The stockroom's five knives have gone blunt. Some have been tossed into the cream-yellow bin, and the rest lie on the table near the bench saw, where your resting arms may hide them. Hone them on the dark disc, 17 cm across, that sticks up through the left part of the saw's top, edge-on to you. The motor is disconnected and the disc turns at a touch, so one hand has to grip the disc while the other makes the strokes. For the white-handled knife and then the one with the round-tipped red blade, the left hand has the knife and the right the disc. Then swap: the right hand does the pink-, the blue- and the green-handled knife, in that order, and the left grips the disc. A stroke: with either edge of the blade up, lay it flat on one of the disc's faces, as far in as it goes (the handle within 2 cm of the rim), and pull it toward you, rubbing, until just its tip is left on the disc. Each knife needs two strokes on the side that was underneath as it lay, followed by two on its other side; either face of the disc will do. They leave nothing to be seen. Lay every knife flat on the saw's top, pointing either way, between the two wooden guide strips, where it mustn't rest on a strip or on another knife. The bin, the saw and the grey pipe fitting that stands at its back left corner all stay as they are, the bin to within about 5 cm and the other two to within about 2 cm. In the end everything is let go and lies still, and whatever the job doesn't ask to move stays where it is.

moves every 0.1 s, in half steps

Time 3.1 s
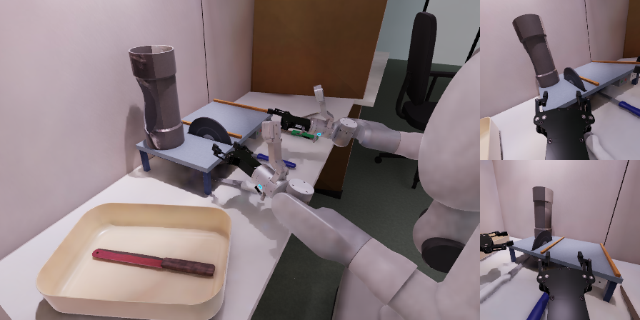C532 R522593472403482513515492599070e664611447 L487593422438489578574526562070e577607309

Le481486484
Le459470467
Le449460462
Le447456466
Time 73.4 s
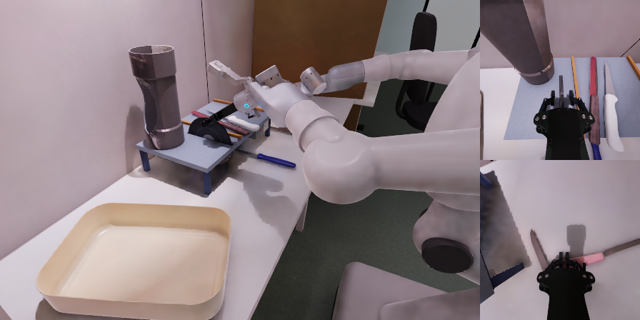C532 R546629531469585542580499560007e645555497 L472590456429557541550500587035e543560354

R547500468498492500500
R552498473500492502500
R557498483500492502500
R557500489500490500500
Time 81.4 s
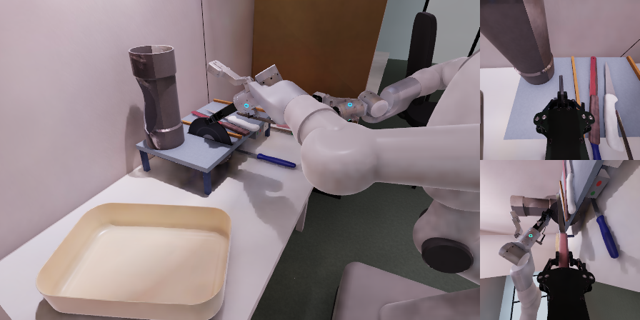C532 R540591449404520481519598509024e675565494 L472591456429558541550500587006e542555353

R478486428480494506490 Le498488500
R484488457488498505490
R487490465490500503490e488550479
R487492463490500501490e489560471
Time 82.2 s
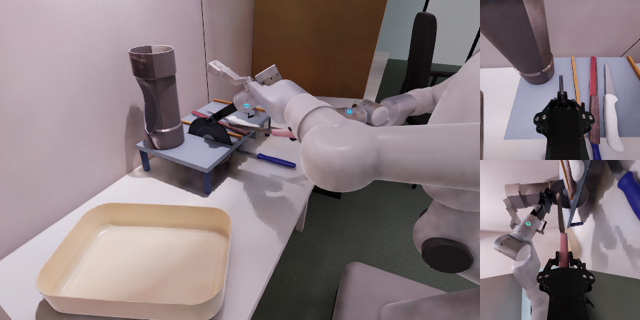C532 R535589432404515475517598495024e669583486 L472591456429558541550500587006e541554353

R495496488494502501490
R495494490
R493492491496500500490e500532474
R495492486e501540466
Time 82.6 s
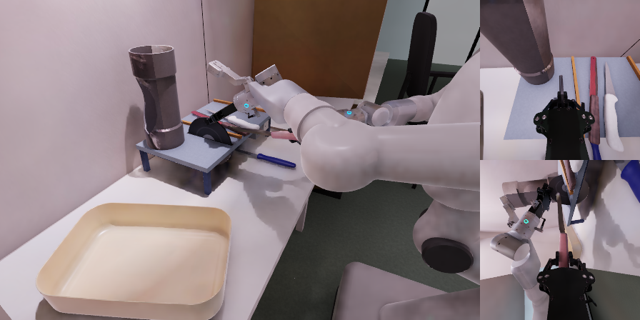C532 R534589429404515474517598492024e669588482 L472591456429558541550500587006e541554353

R495494490496502502490
R495496494
R496494500
R498496502e503512488
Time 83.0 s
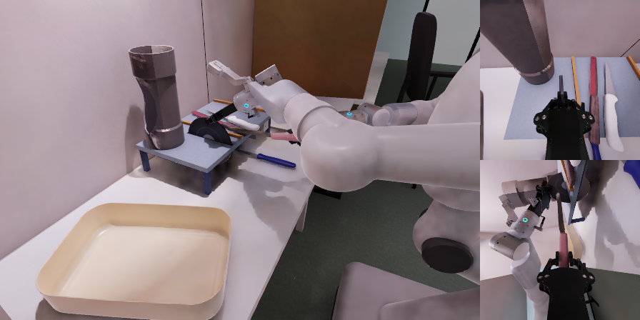C532 R534589428404514475517598491024e668592479 L472591456429558541550500587006e541554353

R498496504e503512488
R498496504
R499494506
R498496504
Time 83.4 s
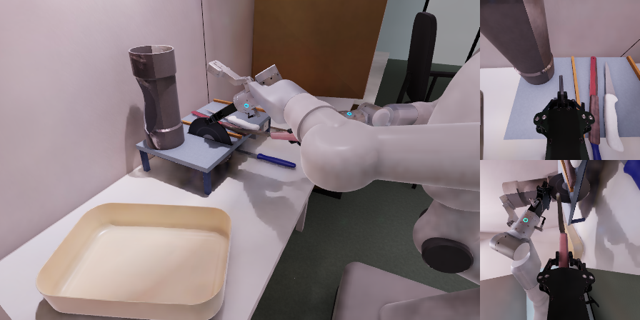C532 R534589428404514475517598491024e669593478 L472591456429558541550500587006e541554353

R498496502
hold
hold
hold
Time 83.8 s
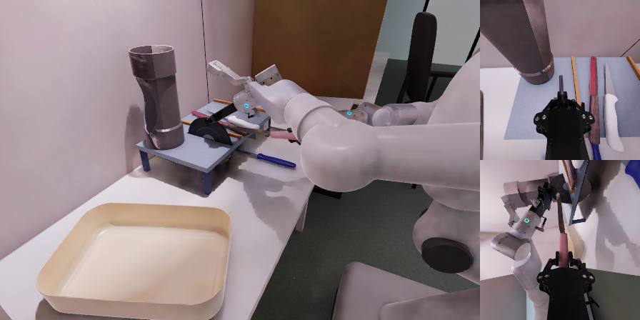C532 R534588428404513475516598491024e668593477 L472591456429558541550500587006e541554353

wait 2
R473506512
R446510525498500498490
R435508532e453530472
R435504532e453534464
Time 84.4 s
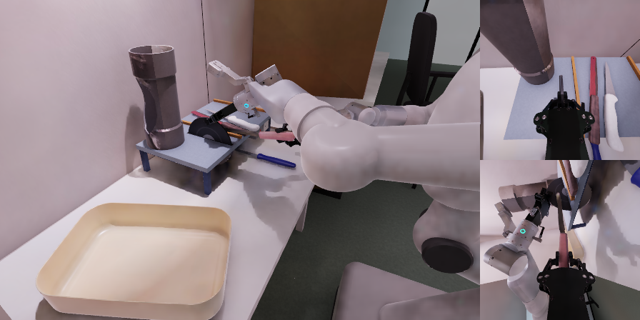C532 R524590432404514474517598491024e661596475 L472591456429558541550500587006e541554353

R433506532
R433506532
R433502532
R432504530e443516467
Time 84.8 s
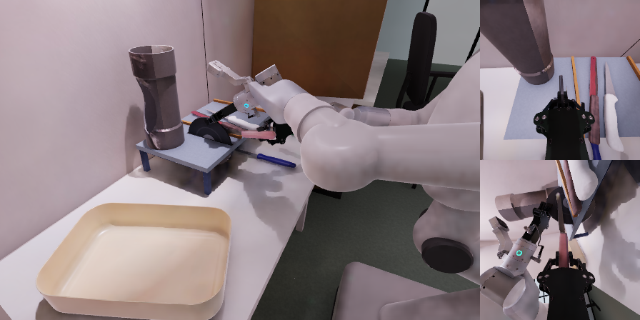C532 R511593439404515475517598491024e652599471 L472591456429558541550500587006e541554353

R432506530e442518461
R459502516498500500490
R484496503500498502490
R496494496500496502490
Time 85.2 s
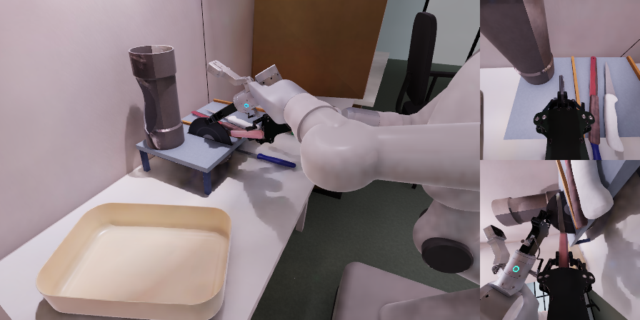C532 R504593441405514474517598491024e646601467 L472591456429558541550500587006e541554353

R496498496e492512479
R513494487498496500490e506518475
R532494477496494500490
R551490467498492500490
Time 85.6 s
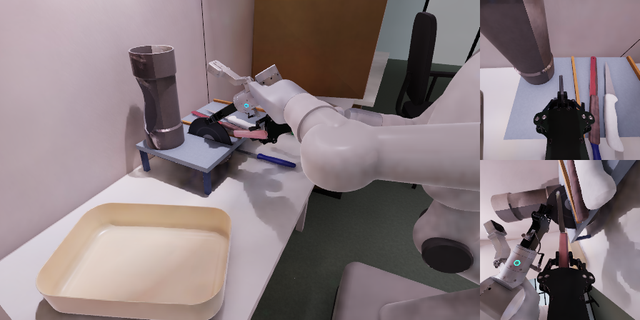C532 R508592438405513470517598490024e648603464 L472591456429558541550500587006e541554353

R561490465498492500490
R540496476e532516479
R540498476e534518473
R553490467498496502490
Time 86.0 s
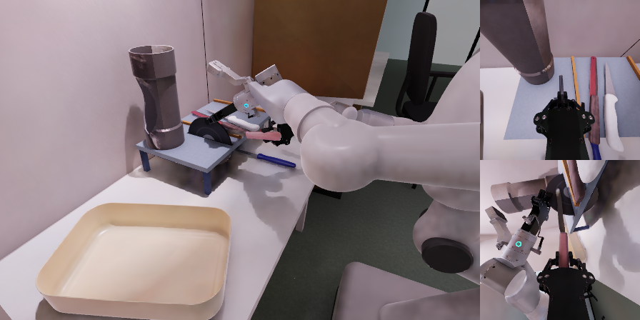C532 R518591432406513467517598490024e655606461 L472591456429558541550500587006e541554353

R542492474
R542496476498496500490
R554490469498494500490e544508480
R540496476e532510477
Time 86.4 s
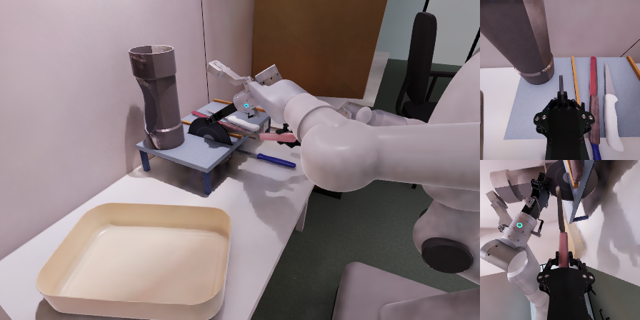C532 R527589427408513464517598491024e663606460 L472591456429558541550500587006e541554353

R530494481498496500490
R536492479498496500490
R522496494
R497504514
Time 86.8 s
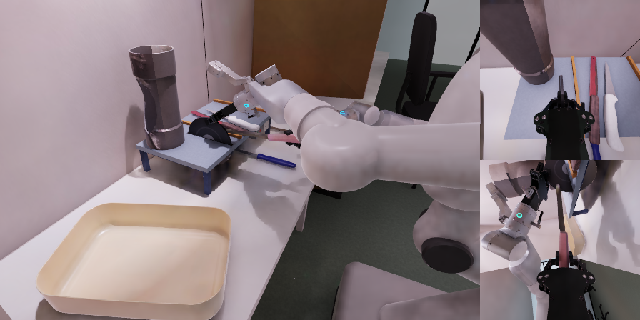C532 R531589425408512462517598490024e666607458 L472591456429558541550500587006e541554353

R465506531e467506493
R445506537e447508491
R443502533
R441504533
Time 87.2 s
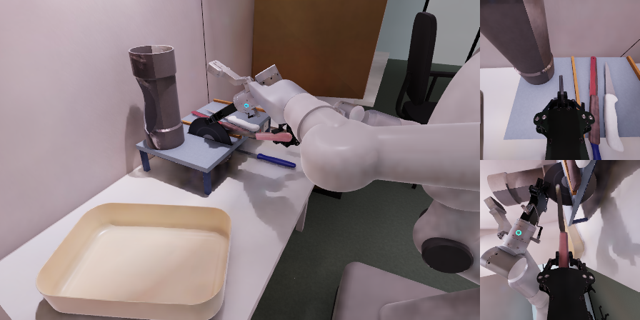C532 R522591432408513462518598490024e658608457 L472591456429558541550500587006e541554353

R437504536
R442502531
R442500531e441496489
R437504532e437494487
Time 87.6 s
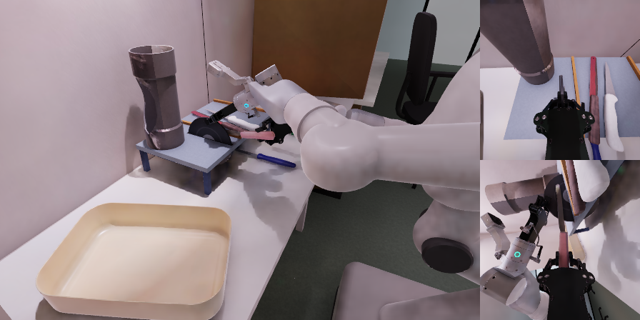C532 R510593438409513462518598490024e648606458 L472591456429558541550500587006e541554353

R441502533
R465496517500498502490
R486494501
R495496492e489502487
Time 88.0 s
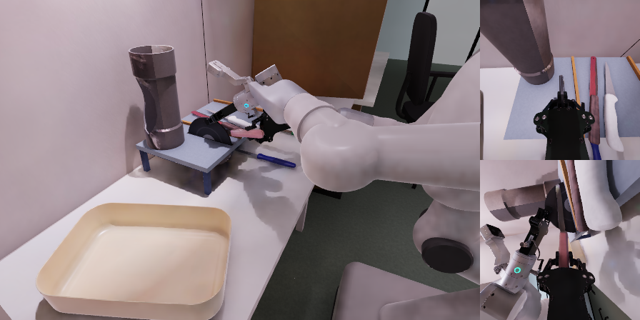C532 R504593441409513461517598491024e642605458 L472591456429558541550500587006e541554353

R495496492498496502490e491504485
R515496487496494502490
R532494479
R552492469500494500490
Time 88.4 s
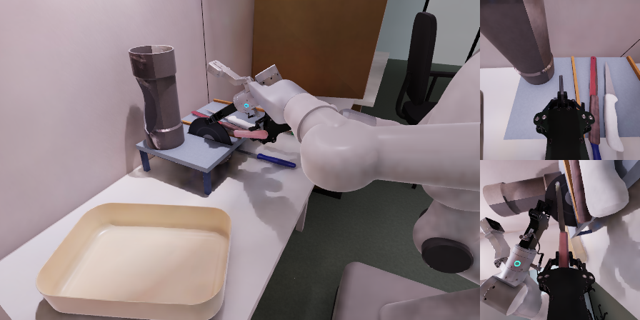C532 R508592438410511458517598490024e644607455 L472591456429558541550500587006e541554353

R561490465498492500490
R540494478e528514479
R540496476e530516473
R552488469498496500490
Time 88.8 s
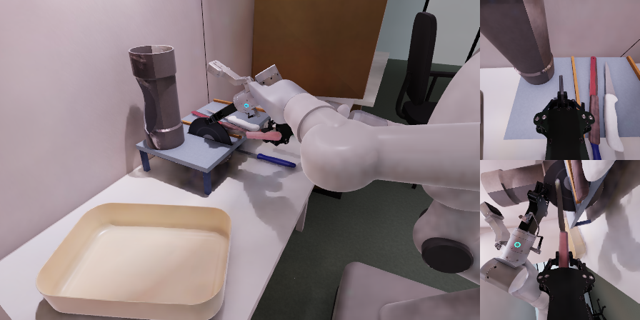C532 R518591432411511455517598490024e651609452 L472591456429558541550500587006e541554353

R542492474
R542494476500496500490
R556490469500494502490e542510474
R540494478e530510473
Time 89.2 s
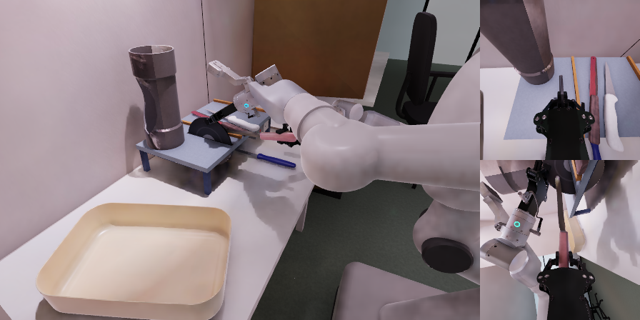C532 R527589427413510452517598491024e658611450 L472591456429558541550500587006e541554353

R530496481498498500490
R534494479498496500490
R546492476
R547494482
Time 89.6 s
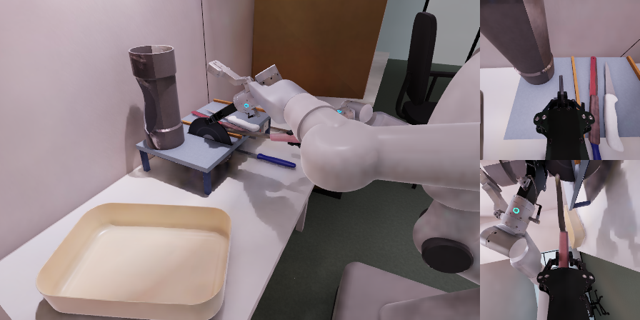C532 R534588423414510450517598490024e664611447 L472591456429558541550500587006e541554353

R543494484500502500490e540504472
R535496487e531504469
R521496490
R503498488
